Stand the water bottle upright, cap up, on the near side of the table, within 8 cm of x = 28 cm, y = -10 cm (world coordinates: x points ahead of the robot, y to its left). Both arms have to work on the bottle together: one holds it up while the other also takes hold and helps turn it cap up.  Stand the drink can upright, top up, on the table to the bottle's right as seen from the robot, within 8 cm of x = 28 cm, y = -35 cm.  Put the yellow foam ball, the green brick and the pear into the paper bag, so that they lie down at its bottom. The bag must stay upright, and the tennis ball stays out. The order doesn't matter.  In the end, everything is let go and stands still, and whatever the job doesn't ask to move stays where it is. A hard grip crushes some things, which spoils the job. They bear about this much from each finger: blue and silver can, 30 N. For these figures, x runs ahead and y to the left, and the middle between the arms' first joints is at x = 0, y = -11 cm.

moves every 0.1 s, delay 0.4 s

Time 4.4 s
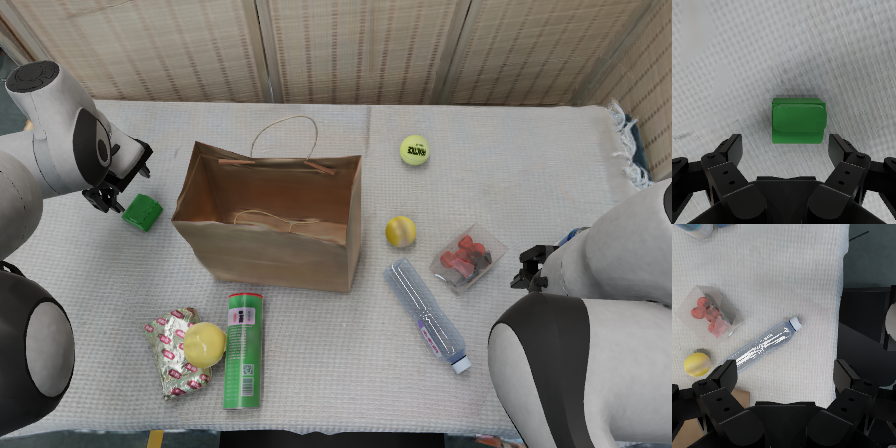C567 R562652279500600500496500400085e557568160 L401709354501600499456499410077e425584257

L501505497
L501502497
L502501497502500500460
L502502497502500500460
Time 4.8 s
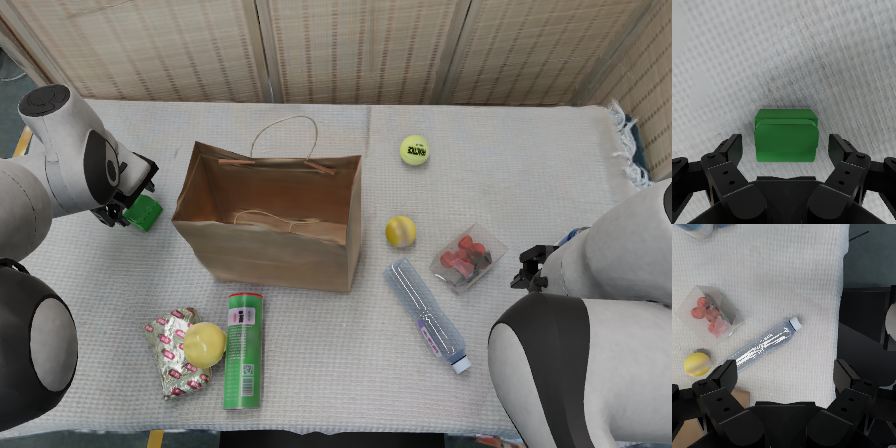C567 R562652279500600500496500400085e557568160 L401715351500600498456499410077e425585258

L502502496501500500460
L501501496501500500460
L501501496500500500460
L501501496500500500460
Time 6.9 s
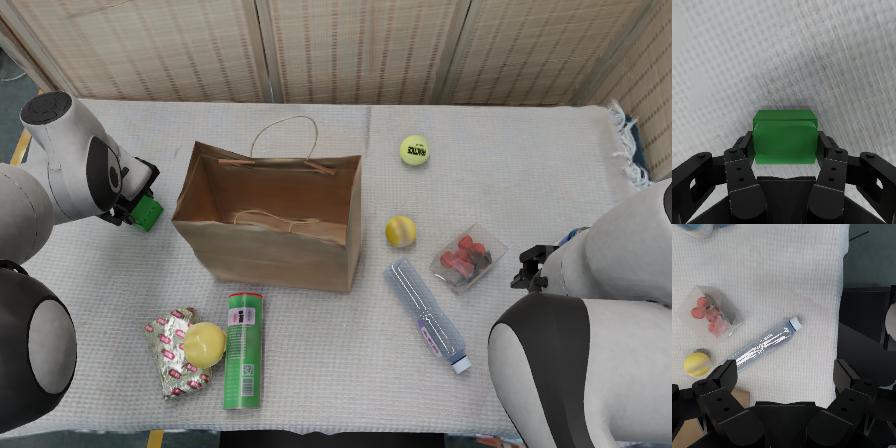C567 R562652279500600500496500400085e557568160 L401716350500600500456500410052e425584257

L514394494497520501490
L517397491497523501490
L518401491496525502490
L522406490496528502490
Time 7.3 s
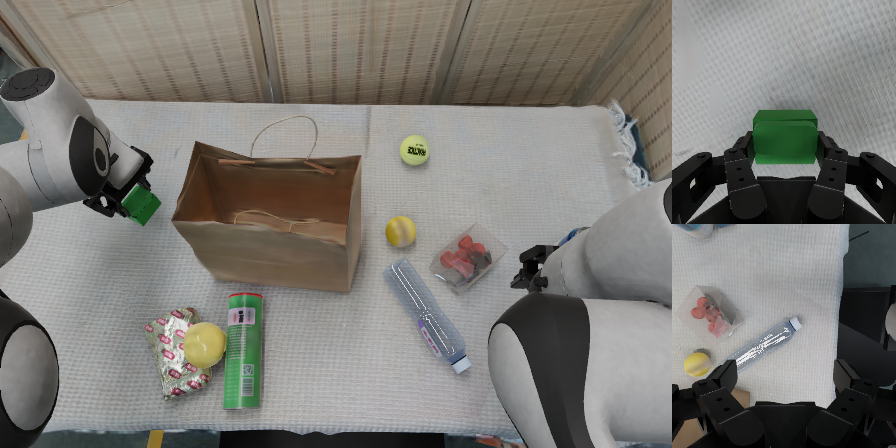C567 R562652279500600500496500400085e557568160 L405701349503600498449500414052e426578250

L524410490496529503490
L531414488496531503490
L536417487495533503490
L545426484495535503490
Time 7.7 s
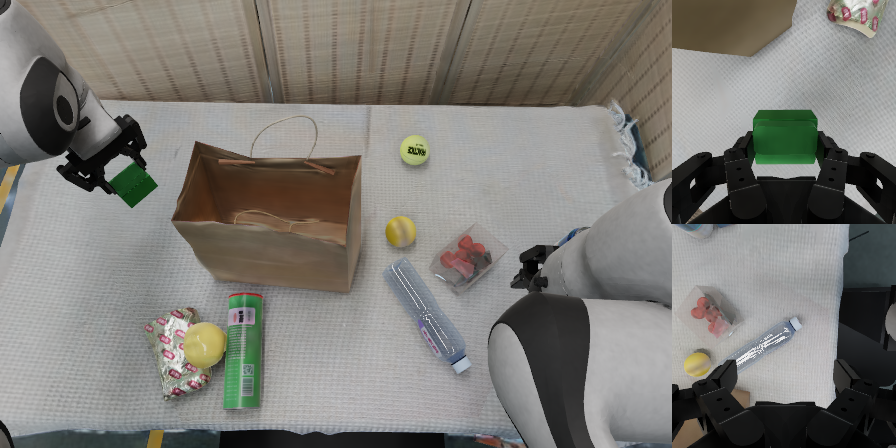C567 R562652279500600500496500400085e557568160 L413671345507600495430501429052e428569237

L552434483495535503490
L560453482496534503490
L565468481496533504490
L558487484497528504490
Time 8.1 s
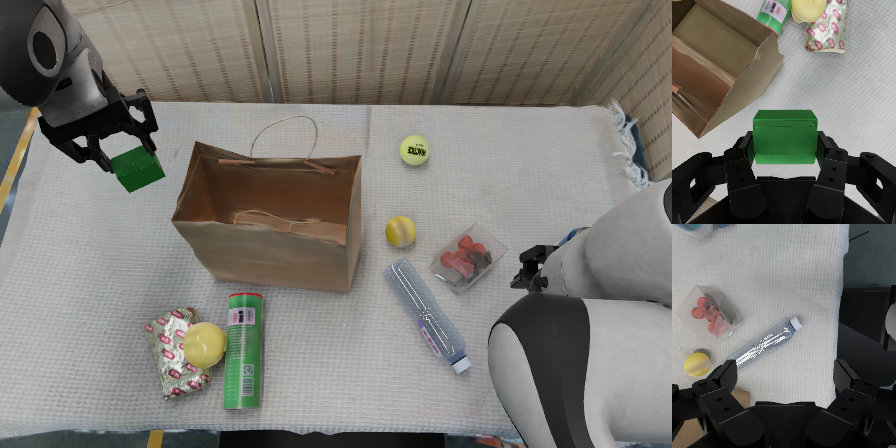C567 R562652279500600500496500400085e557568160 L427648340507599489410502457052e431565229

L549499488497522505490
L529503494499515505490
L513506499499509505490
L498503504500505505490
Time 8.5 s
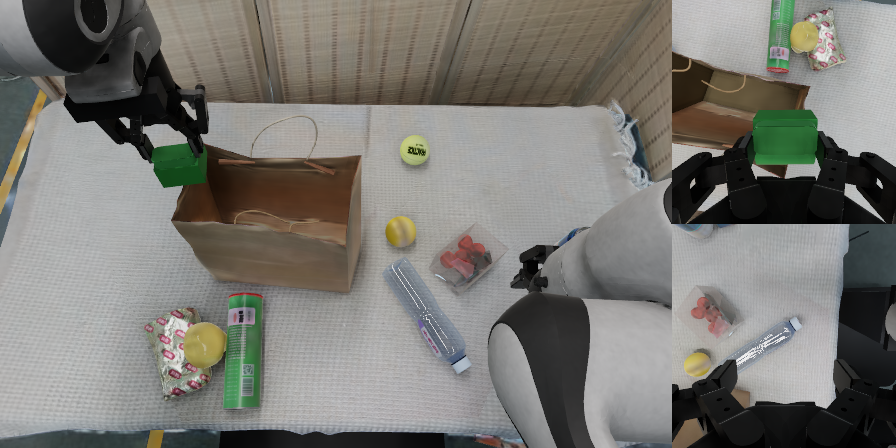C567 R562652279500600500496500400085e557568160 L450635333505598482400504492052e435564225

L490500507501502505490
L488497509501500505490
L488496510502500505490
L488496510502500505490
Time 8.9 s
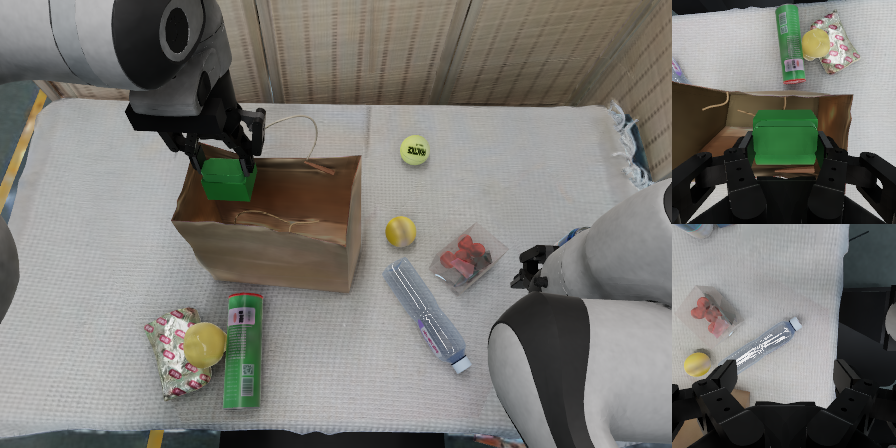C567 R562652279500600500496500400085e557568160 L464637328503598479400505509052e438563225

L488496510502500505490
L491495509502499504490
L495495508501499503490
L499496506
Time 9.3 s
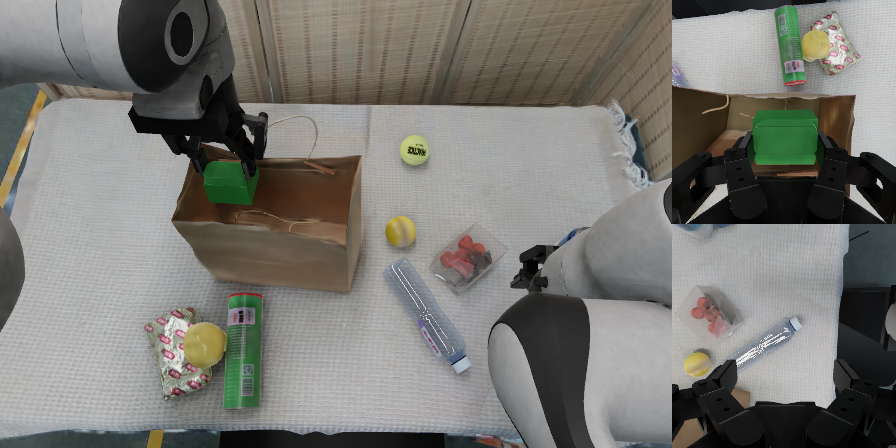C567 R562652279500600500496500400085e557568160 L464638328502598479401504510052e438564225

L502497504
L503499502
L502500500
L501500498
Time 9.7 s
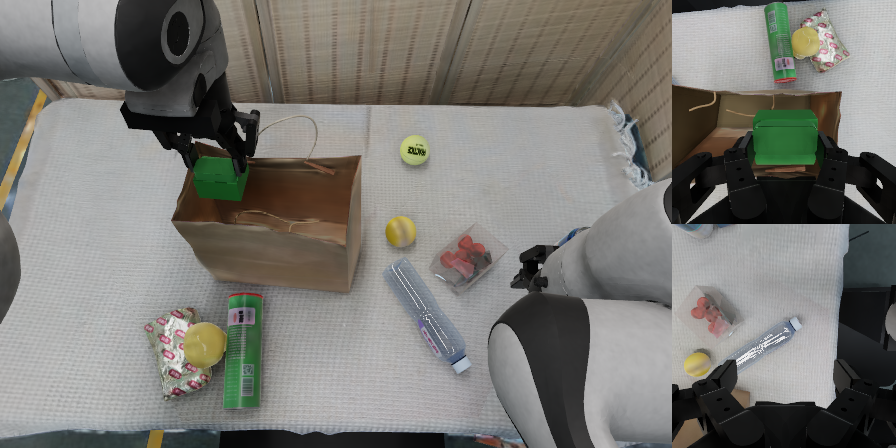C567 R562652279500600500496500400085e557568160 L461637330499598480401501510052e438564225

L500500498
L499499498
L499499498
hold
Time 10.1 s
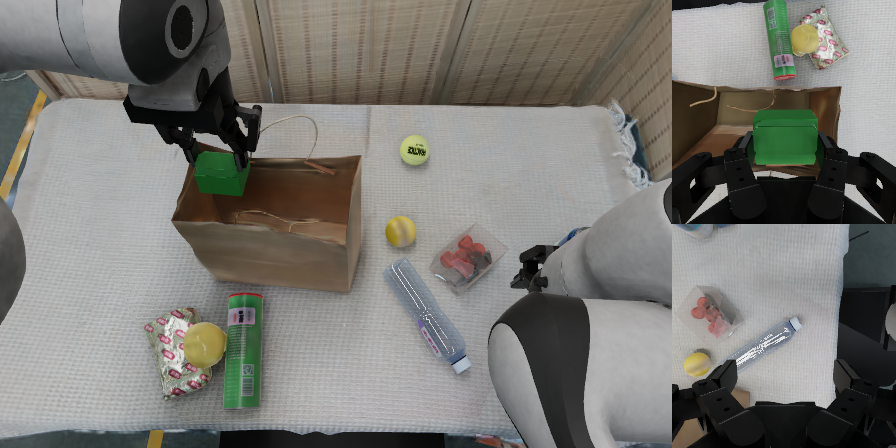C567 R562652279500600500496500400085e557568160 L461637331498598481401500511052e438564226

hold
hold
L500505499
L500510499
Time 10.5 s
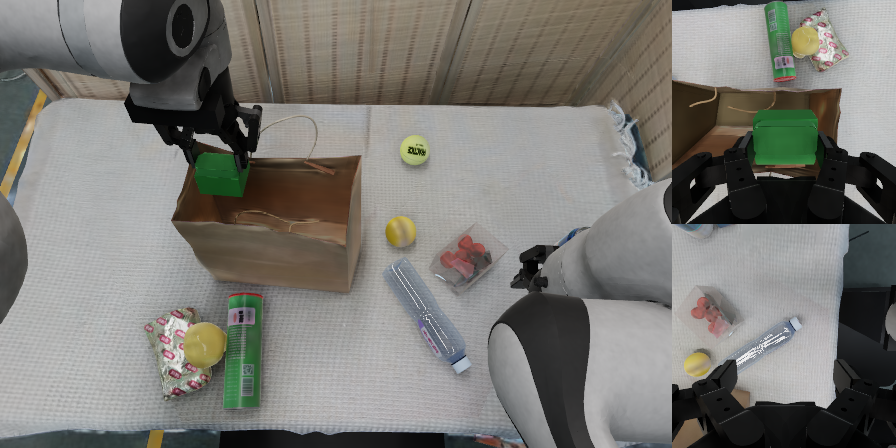C567 R562652279500600500496500400085e557568160 L461637331498598480400500510052e438564227

L500526499
L500541499500499500490
L500564498
L500579496
L499590494
L499594493
L499592493
L499589493
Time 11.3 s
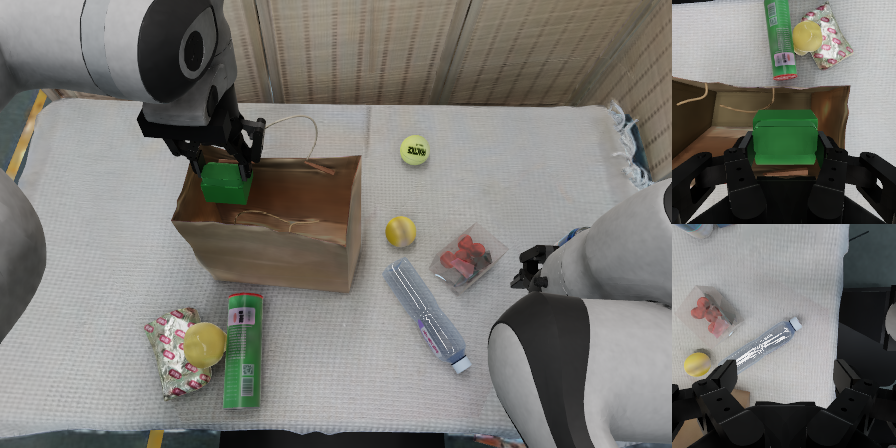C567 R562652279500600500496500400085e557568160 L461647331498598479400500509052e438565229

L498577493
L498565494
L498546496
L498531497
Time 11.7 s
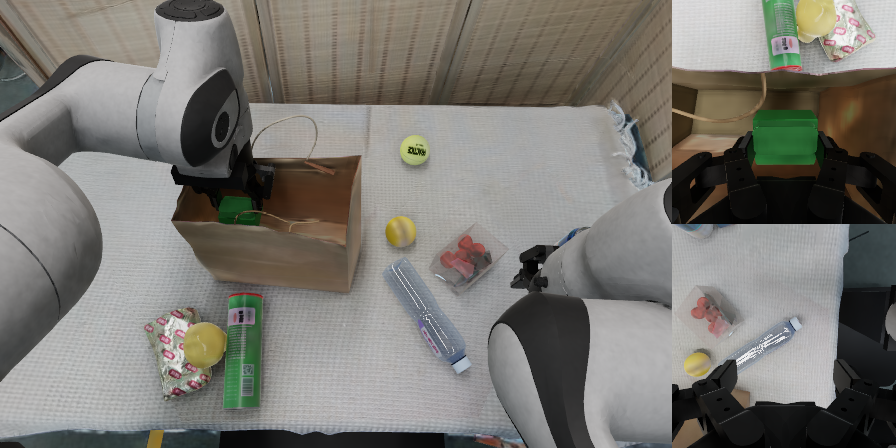C567 R562652279500600500496500400085e557568160 L462675330498598479400500509052e439568235

L498517498
L498509498
L498505497503499500523
L497504497503499500523
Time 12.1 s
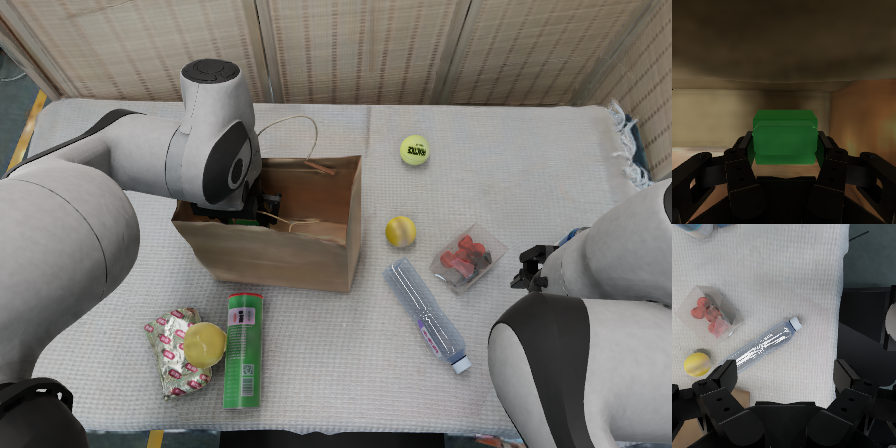C567 R562652279500600500496500400085e557568160 L462694329498597478400500509052e439572242

L497505496502499500523
L497504496502499500517
L497504496
L497504496
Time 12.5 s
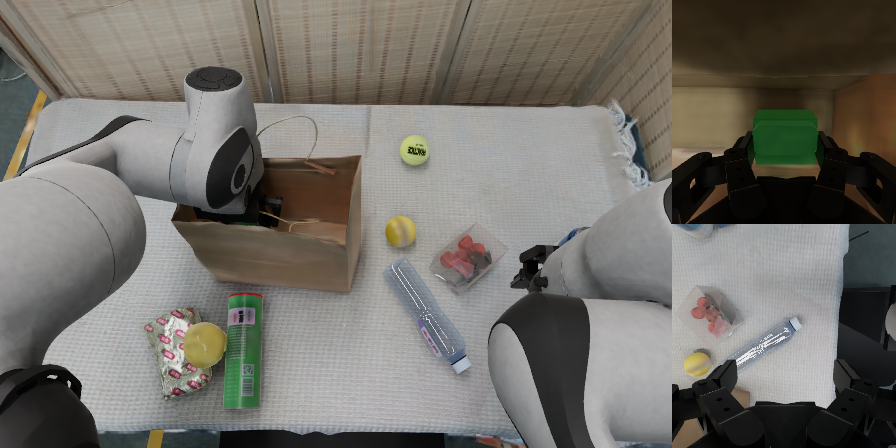C567 R562652279500600500496500400085e557568160 L462697329498598478400500509055e439573244

L497504496
L498503495
L497502494
L497502493
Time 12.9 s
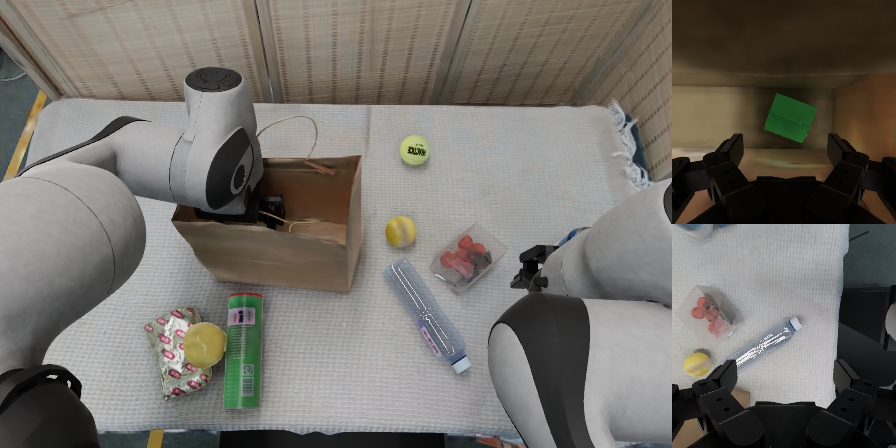C567 R562652279500600500496500400085e557568160 L462697330498598479400500509075e439573244

L497500494
L498499497
L500496501
L501494504
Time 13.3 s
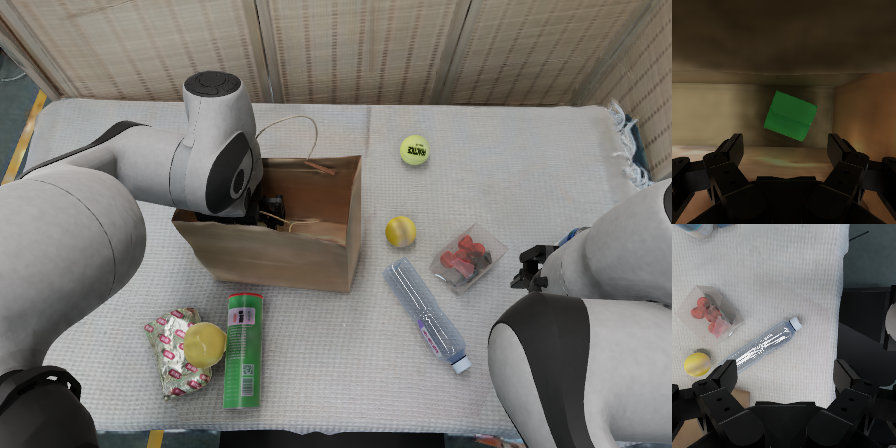C567 R562652279500600500496500400085e557568160 L462698330499598480400500508075e439572243

L501495504
L501496503
L501499502
hold
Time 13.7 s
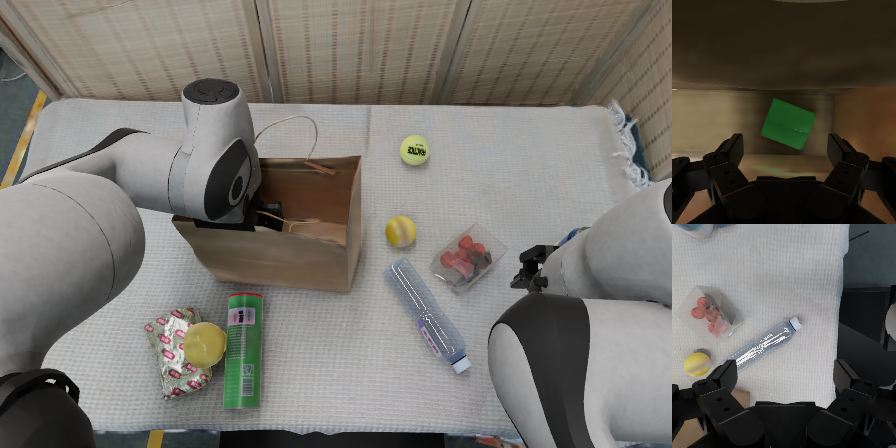C567 R562652279500600500496500400085e557568160 L461699328498598479400500508075e439572243

L501502501
L501502501
L501502501
L501502501
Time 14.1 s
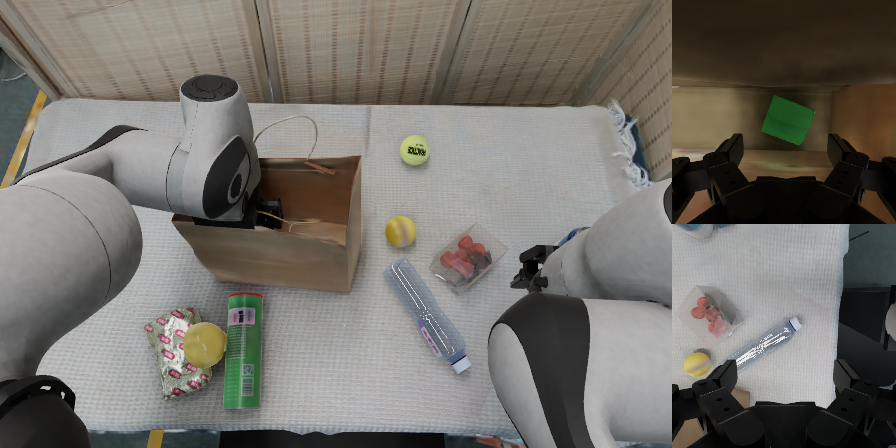C567 R562652279500600500496500400085e557568160 L461698328498598480400500508075e439572242

L501502501
L501502501
L501502501
L501502501
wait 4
L500499502
L500499502
hold
hold
hold
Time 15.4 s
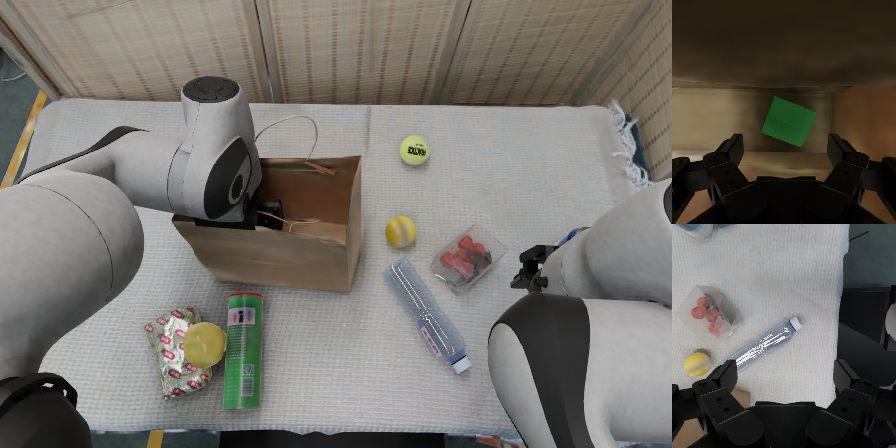C567 R562652279500600500496500400085e557568160 L461698328498598480400500508075e439572242

hold
hold
L501494500
L501488500
